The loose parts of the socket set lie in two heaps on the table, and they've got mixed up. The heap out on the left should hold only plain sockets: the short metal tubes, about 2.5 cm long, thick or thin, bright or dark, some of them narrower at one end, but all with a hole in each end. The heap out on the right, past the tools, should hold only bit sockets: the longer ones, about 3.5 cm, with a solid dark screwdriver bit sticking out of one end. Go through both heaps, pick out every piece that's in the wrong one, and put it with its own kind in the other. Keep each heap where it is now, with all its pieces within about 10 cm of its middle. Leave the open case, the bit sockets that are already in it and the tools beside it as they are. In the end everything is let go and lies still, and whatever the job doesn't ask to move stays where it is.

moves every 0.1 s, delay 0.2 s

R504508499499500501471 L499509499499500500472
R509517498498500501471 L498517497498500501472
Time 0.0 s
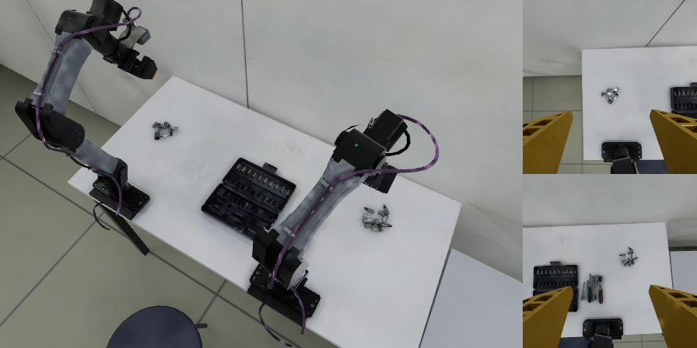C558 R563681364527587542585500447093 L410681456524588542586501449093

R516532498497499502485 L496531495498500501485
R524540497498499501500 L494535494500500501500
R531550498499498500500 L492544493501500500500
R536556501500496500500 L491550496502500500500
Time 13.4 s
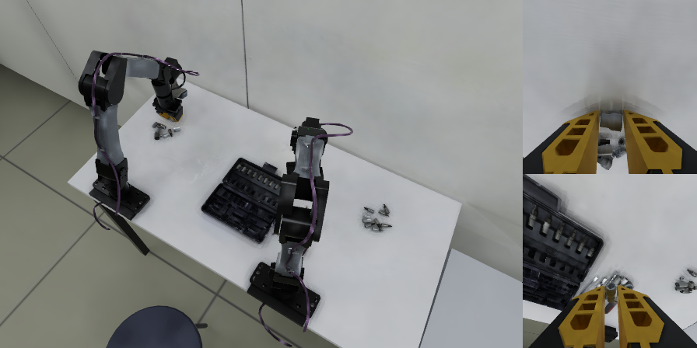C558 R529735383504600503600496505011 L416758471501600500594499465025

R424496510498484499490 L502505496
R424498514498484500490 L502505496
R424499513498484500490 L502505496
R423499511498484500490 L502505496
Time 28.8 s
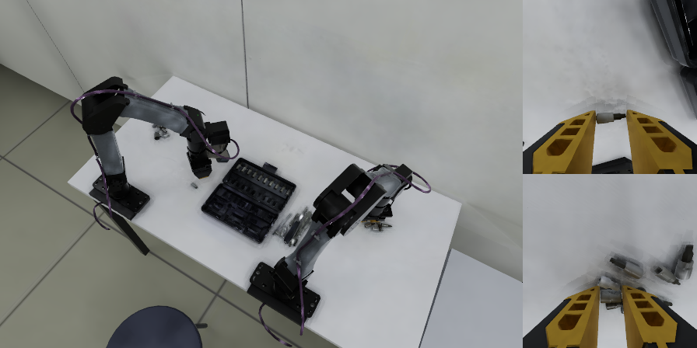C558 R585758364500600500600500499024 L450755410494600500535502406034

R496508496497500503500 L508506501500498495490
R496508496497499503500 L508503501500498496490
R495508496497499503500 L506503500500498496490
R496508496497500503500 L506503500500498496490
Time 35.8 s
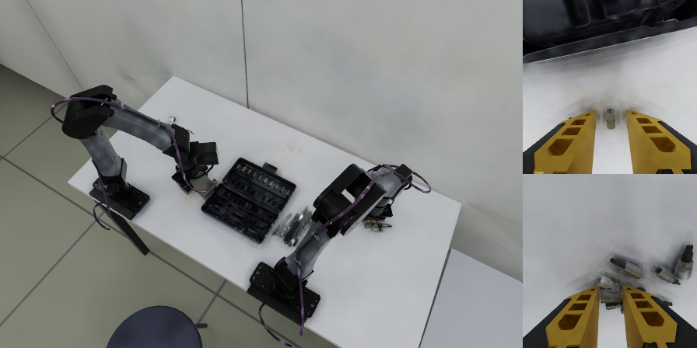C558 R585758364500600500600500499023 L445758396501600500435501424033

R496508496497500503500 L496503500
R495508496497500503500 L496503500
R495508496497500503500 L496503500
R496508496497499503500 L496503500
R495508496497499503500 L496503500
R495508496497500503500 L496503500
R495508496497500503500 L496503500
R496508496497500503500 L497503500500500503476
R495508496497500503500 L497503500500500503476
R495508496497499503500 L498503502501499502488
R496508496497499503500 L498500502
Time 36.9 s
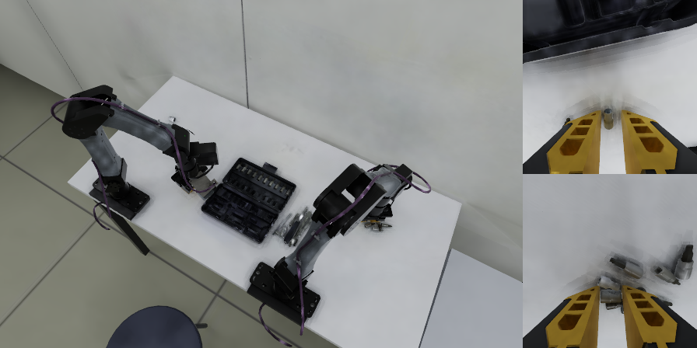C558 R585758364500600500600500499023 L444758395501600499434499424016

R495508496497499503500 L498500502
R495508496497500503500 L498500502
R495508496497500503500 L498500502
R495508496497500503500 L498500502
R495508496497500503500 L498500502
R495508496497499503500 L498500502
R495508496497499503500 L498500502
R496507496497500503500 L498500502
R495508496497500503500 L498500502
R495508496497500503500 L498500502
R498498499499500500490 L503491502501500497490
R501489501501499498490 L507483503502500493490
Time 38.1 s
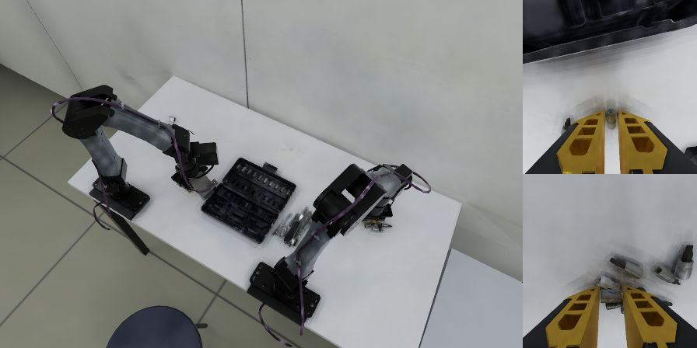C558 R585758364500600500600500499023 L444758395501600499434499425011

R504472503504499494490 L513467503502499486491
R507454506508499490490 L518452504503499479491
R497434508507498490490 L504444515502495484491
R484421508505497493490 L487444525501492492491
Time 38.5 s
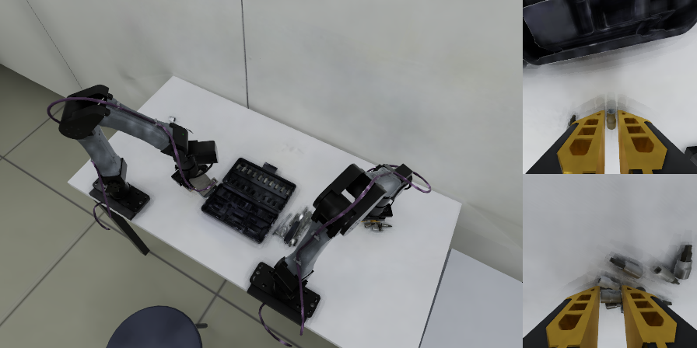C558 R585757365501600501600499499023 L446754396507600499435504425011

R454437510501497498490 L465460542499489500491
R430456514498496500490 L454471553498489502491
R411477512496496502490 L444482556497489503491
R407489507494498503490 L441488554497491503491
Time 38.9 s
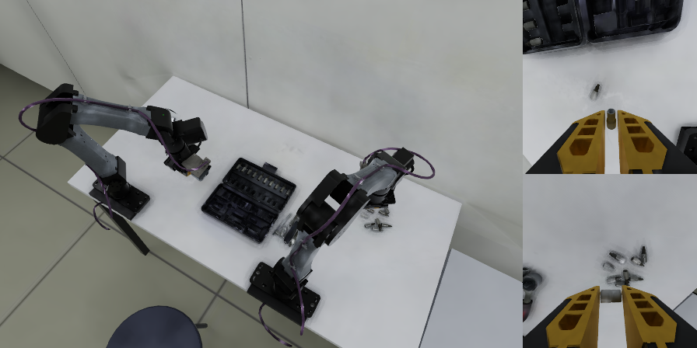C558 R580739370510599509599490502023 L442742405516599502444511418011

R412493504494500501490 L441492551497492504491
R418491505496502499490 L442493550497492504491
R419490506497502498490 L445492549497492503491
R421490506497503498490 L450491551497492503491
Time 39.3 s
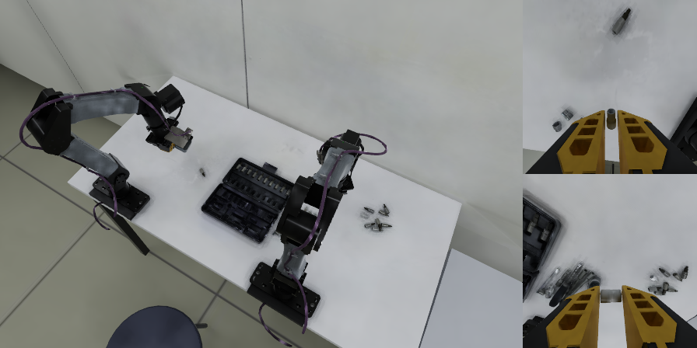C558 R549737377504600507599495513023 L423740426510599502462506408011

R422490506497503498490 L456491551499493502491
R424491507497503498490 L459494549500493503491
R425490511497503497490 L465505538501492504491
R425491515498503497490 L471516531501492504491
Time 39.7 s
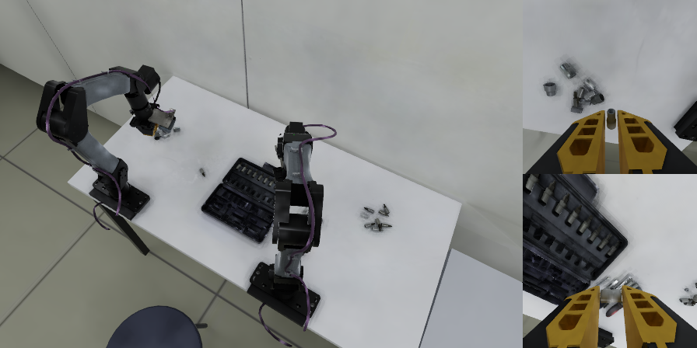C558 R520737381502600505598497520023 L406741443506600498477499403011

R425492515498502497490 L481524522503492504491
R425492514498502497490 L488528518505492504491
R425492514498501497490 L493527512505494504491
R425492514498501497490 L495525510505495503491
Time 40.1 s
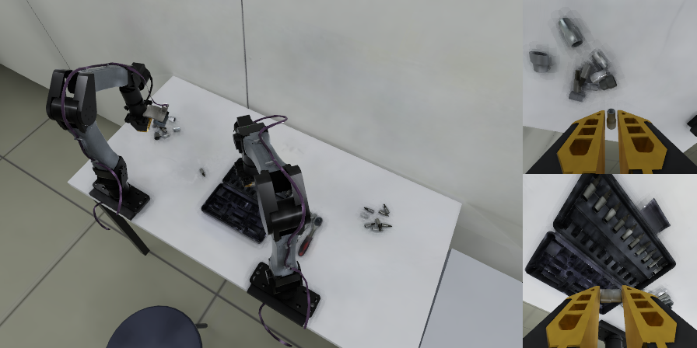C558 R492736388501600503597499525023 L398748450503600495485495401011

R425493512497500498490 L496518511506496502491
R427493510497500498490 L496514511506496502491
R434500507498500498490 L497506510505497501491
R439506504499499499490 L497502509504497501491
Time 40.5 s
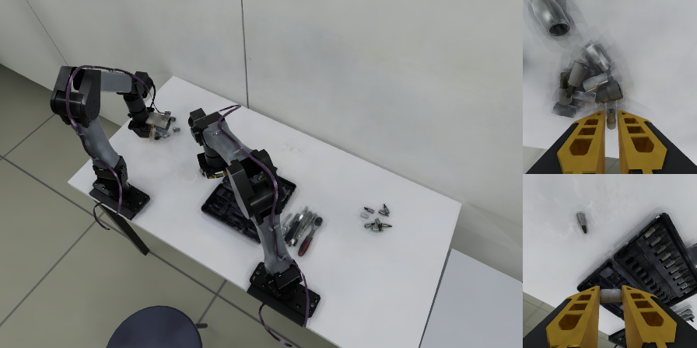C558 R464736395500600504596499529023 L397757450501600495487495401011

R459522498499499500490 L497499507503497502491
R476535496499498500490 L497499507503497502491
R490540496 L496499507503497501491
R492543501501498501490 L496499507503497502491
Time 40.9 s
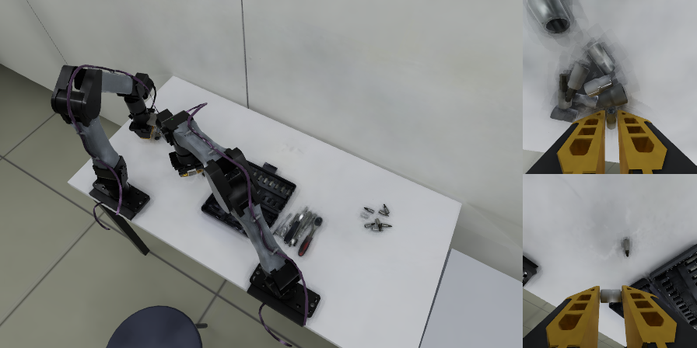C558 R445741398498600504595500532023 L397758451501600496488496401011

R493539504502499502490 L496499507503497502491
R493534506503499502490 L496499507503498502491
R493525506503499502490 L496499507503497501491
R493519506503499502490 L496499507503497501491
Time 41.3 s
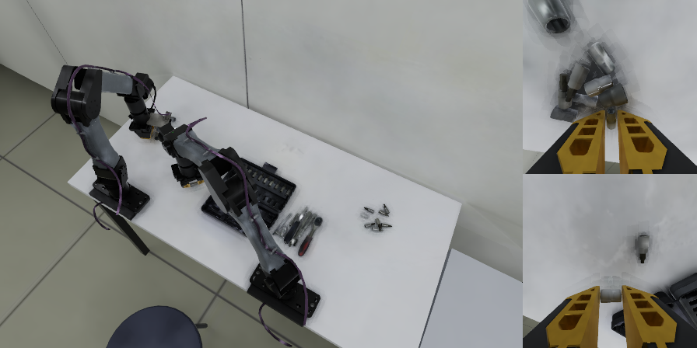C558 R445754396499600501594500533023 L397758451501600496488496401011

R494512505503499501490 L497499507503498502491
R496508503 L497499507503498502491
R496508503 L497499507503498502491
R496508503 L496499507503497501491
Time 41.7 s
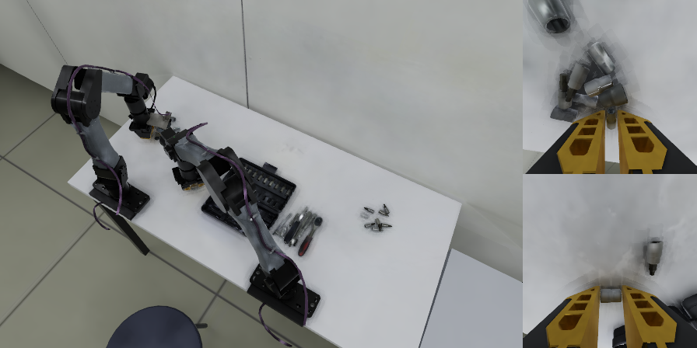C558 R444758396498600502594501533023 L397758451501600496488496401011

R496508503 L496499507503497502491
R496508503 L496499507503497502491
R496508503 L497499507503498501491
R496508503 L496499507503497501491
R494492506505499503514 L498483514511497500514
R491476510508499506509 L499466521518498499513
R492454512510499506505 L503445523520496498510
R495434513511498506500 L506430522518494498500
R504433527512498506500 L521444520509491499500
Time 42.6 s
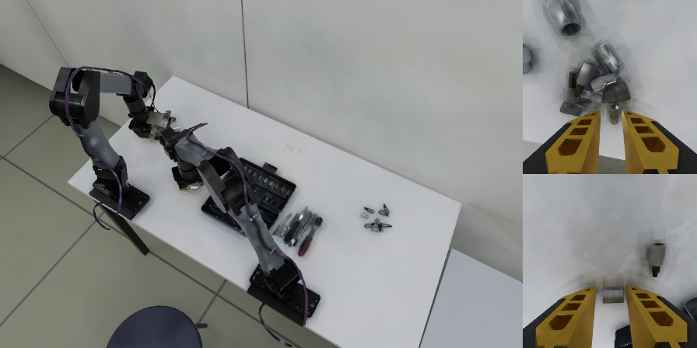C558 R443758397496600502594503533032 L398754453503600503488503401022

R514440540512497505500 L535463518501490499500
R524463541510497502500 L539486511496488500500
R528484536507496499500 L533500507493485500500
R519501519504495497500 L517509503495485501500
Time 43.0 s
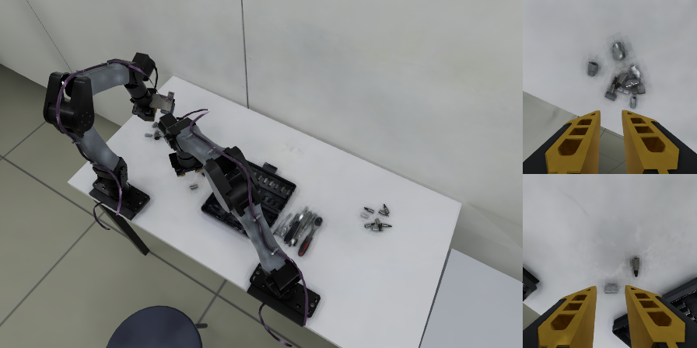C558 R443746406489599512594507533031 L407740460506599514491514401022

R507511509503494497500 L506513503498487500500
R500516504502495497500 L500512504501491500500
R498521502502496498500 L499513505502494500500
R498515503503497498500 L500508506503495500500
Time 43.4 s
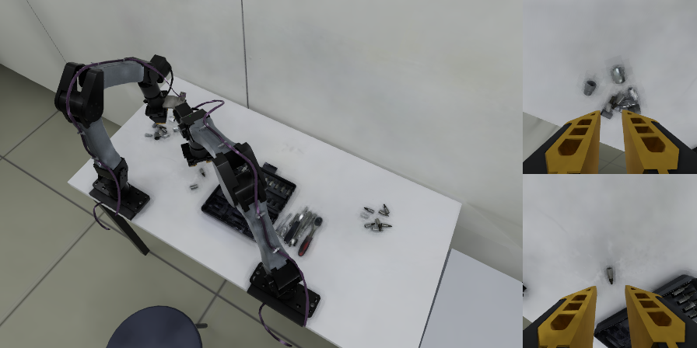C558 R450745412489598514594506534031 L413745460504600506501506400022

R497509503503497498500 L500503508503496500500
R496502505504497499500 L500498508504497500500
R496501505503497499500 L500497507504497500500
R497502504503497499500 L500497506503497500500
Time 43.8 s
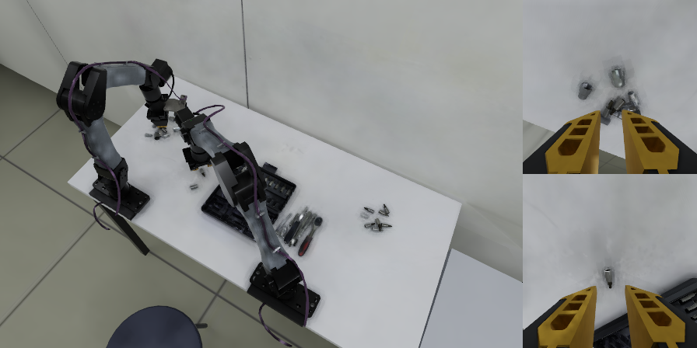C558 R451750411490599513594505534031 L413748459504600505503505400022

R497502503503498498500 L499497506503497500500
R497502503503498498500 L499497505503498500500
R498502503502498498500 L499497505503498500500
R497502503502498498500 L499497505503498500500
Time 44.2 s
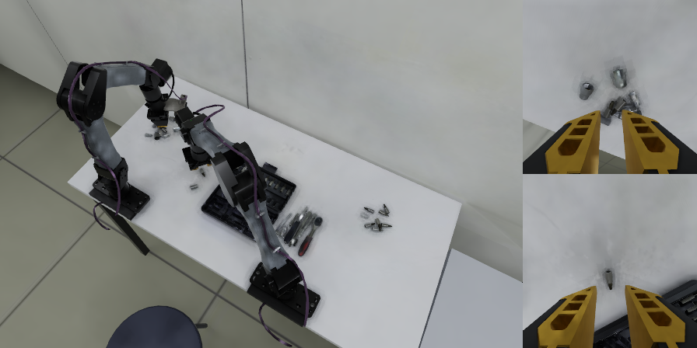C558 R450749412489599514594505535031 L413748460504600506503506400022

R497502503502498498500 L499497505503498500500
R498501503502498498500 L499497505503498500500
R497500503503498499500 L499497505503498500500
R497500503503498499500 L499497504
R498500503503498498500 L499497503
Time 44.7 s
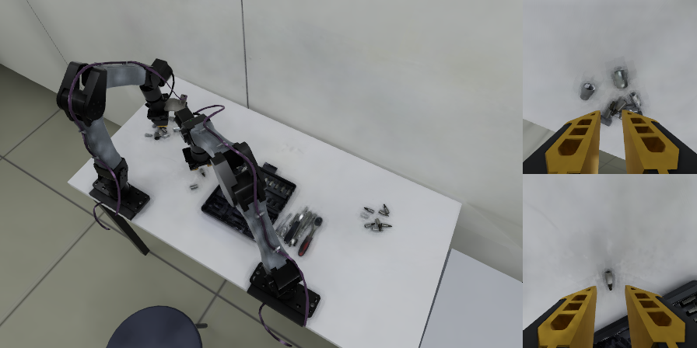C558 R451750412490599513594505535031 L413748460504600507504506400022

R498500503503498498500 L499497502
R498500503503498498500 L499497502
R497500502502498499500 L499497502
R497500502502498499500 L499497501
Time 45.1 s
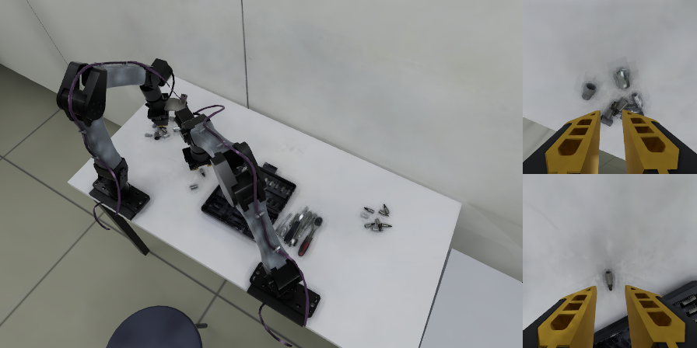C558 R450750412489599513594505535031 L413748461504600508505507400022

R497500502502498499500 L499497501
R498500503503498498500 L500497501
R498500503503498498500 L500497501
R498500502502498499500 L500497501
R497500502502498499500 L500497501
R497500502502498499500 L500497501
R498500502502498499500 L500497501
R497500502502498499500 L501490500501500500519
R498500502502498499500 L501483499502501499519
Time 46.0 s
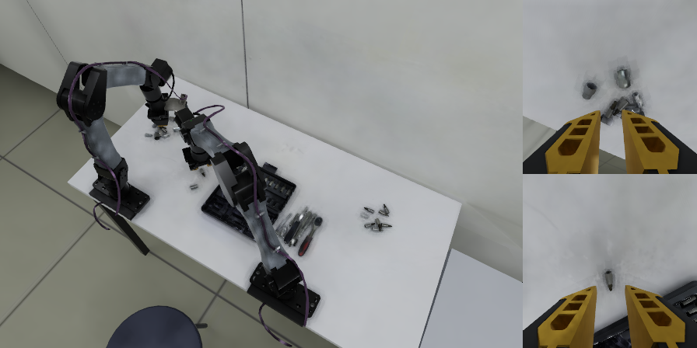C558 R450750412489599514594505535031 L413748461504600508505508400022

R498499502502498499500 L507482491502502499510
R498500502502498499500 L512484481501502499500
R498500502502498499500 L512496479500503499500
R498500502502498498500 L507509479
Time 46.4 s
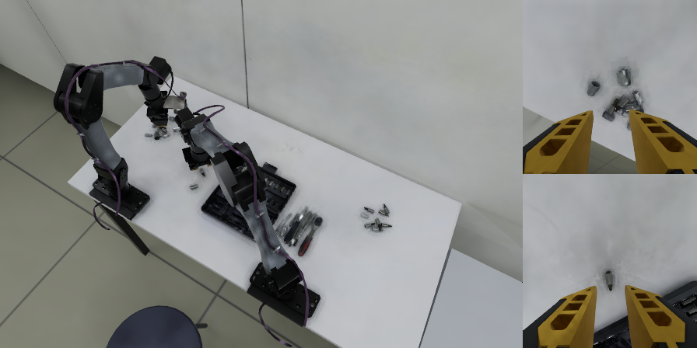C558 R450750412489599514594505535031 L414745461505599512505512401041

R498500502502498498500 L501516486
R498500502502498499500 L502515495
R497499502502498499500 L504509501
R497500502502498499500 L504506502
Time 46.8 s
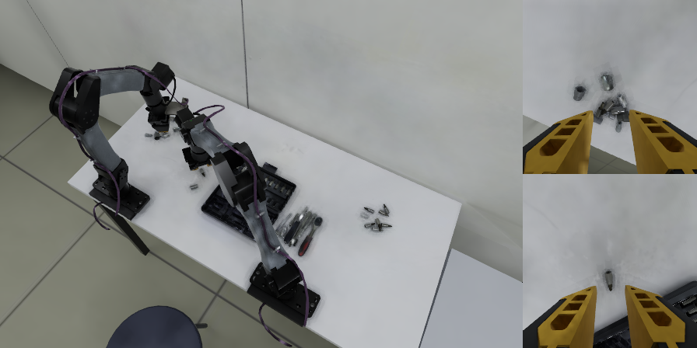C558 R450750412489599514593505535031 L416746454505599510503510401041

R498500502502498499500 L503505501
R498500502502498499500 L503505500
R498500502502498499500 L502505499
R498500502502498499500 L502505499
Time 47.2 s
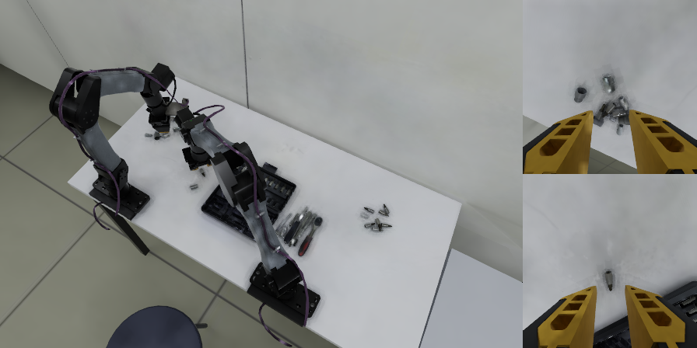C558 R450750412489599514593505535031 L416747455506599512503511401041

R498500502502498499500 L502505498
R498500502 L502505498
R498500501 L502505498
L502505499
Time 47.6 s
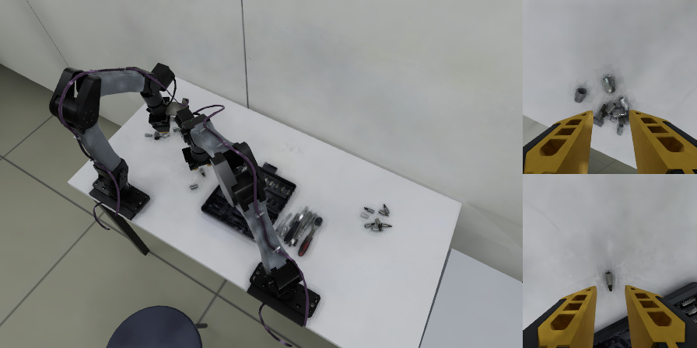C558 R450750412489598514593505536031 L416747455506599512503512401041

L502505499
L502505499
L502505499
L501505499
L501505499
L500504499
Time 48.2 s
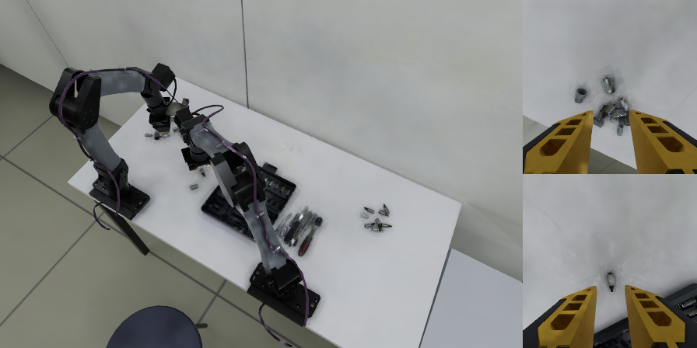C558 R450750412489598514593505537031 L416747455506599512503512401041

L500502499
L500502499
L500502499
L500502499
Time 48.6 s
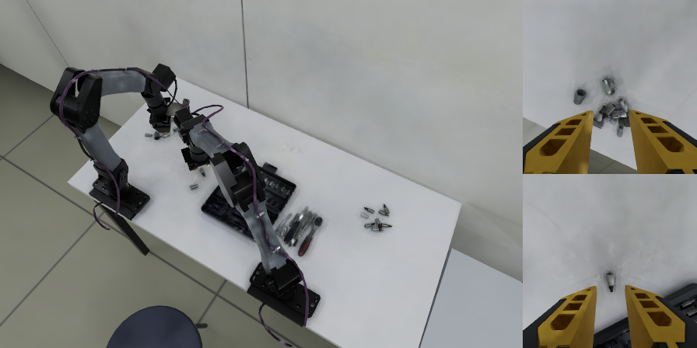C558 R450750412490598515593504537031 L417747455506599511503511401041

L500502499
L500502499
L500502499
hold
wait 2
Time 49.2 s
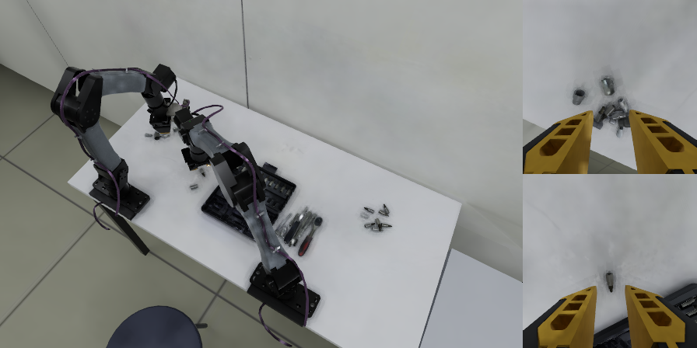C558 R450750412490598515593504537031 L416748455506599511503511401041

R497501500501494499500 L502502499
R495503500502488498500 L504504498499501500500
R494505500502483497500 L504506498
R495505500502480496500 L503507498499501501500
R497506501501485497500 L501508498498501501500
R499506502501491498500 L500509498497501501500
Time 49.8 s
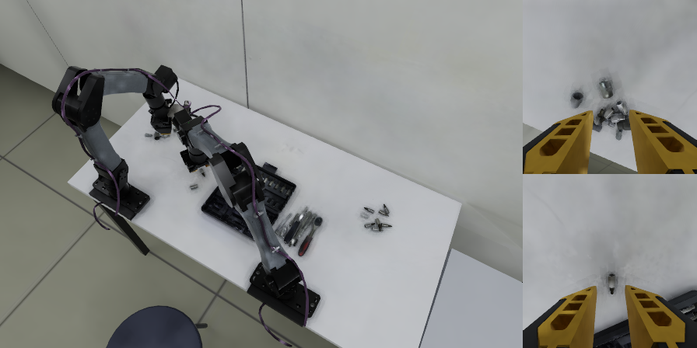C558 R449752411491599514587501549031 L417749454505599509501509400041

R499505502500495499500 L499510497496500502500
R500506502 L499511497496500502500
R500507501499499499500 L499510497496500502500
R501508501 L499509497496500502500
